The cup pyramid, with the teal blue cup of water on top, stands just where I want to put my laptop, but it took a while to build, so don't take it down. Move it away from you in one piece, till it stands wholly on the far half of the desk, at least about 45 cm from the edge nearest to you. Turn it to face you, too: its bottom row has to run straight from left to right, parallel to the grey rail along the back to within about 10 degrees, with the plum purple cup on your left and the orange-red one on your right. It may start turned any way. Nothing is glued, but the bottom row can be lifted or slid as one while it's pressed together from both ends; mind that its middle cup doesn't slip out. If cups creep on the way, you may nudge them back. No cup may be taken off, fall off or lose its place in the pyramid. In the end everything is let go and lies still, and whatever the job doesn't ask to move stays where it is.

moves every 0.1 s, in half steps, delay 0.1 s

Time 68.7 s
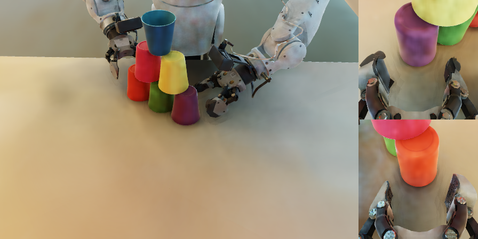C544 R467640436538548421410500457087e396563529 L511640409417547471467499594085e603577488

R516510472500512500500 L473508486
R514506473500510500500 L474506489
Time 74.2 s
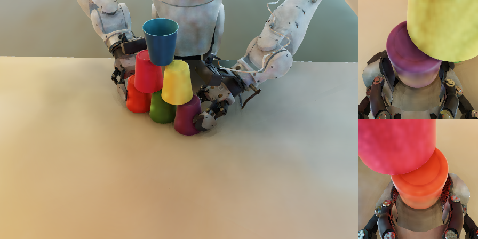C544 R473642415537549421410500457070e404577520 L505642396420547462457500590068e594582483

R506492473497494498490 L489494488499498502490
R505492475 L488494489499498502490
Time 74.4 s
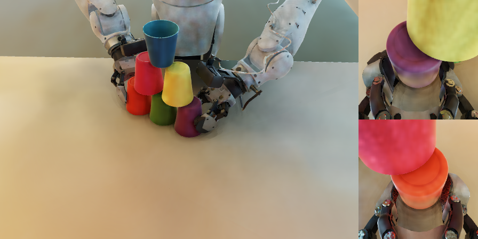C544 R473642412538548421410500456070e404577518 L505642395421547461455500589068e593582482

R505492475498494499490 L490494490501498503490
R506492473498494499490 L490494490501498503490
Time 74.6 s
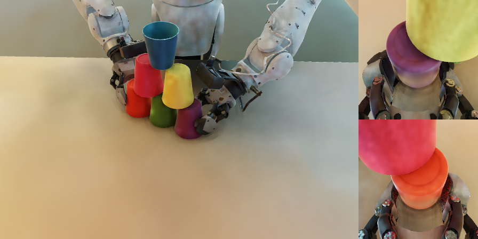C544 R473642410540548422411500455070e403578517 L505642393422547459454500589068e593582482

R505492475 L488494489501496503490
R505492475498496499490 L488494489
